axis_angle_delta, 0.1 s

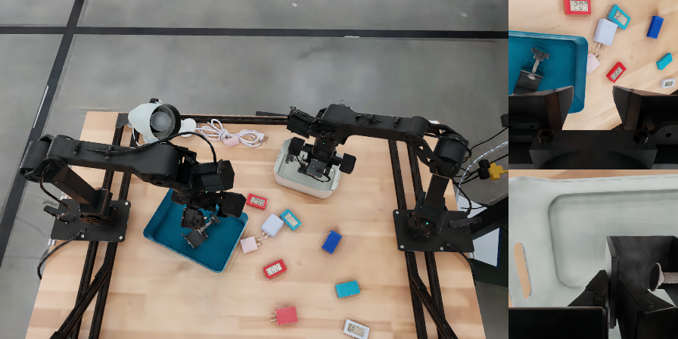R 160 -162 91, -1 -1 -100, 34 94 -1, 4. L -29 101 217, -7 -38 -92, -29 -88 38, 46. Camera -302 10 1039, 42 2 -91, 3 -100 0

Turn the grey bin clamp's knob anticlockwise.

right position: -1.1 0.4 5.6; rotation: 0.68 0.64 0.36 7.6; gripper: 0.0
left position: 0.9 -1.4 1.0; rotation: -0.58 -0.47 -0.66 2.2; gripper: 5.2
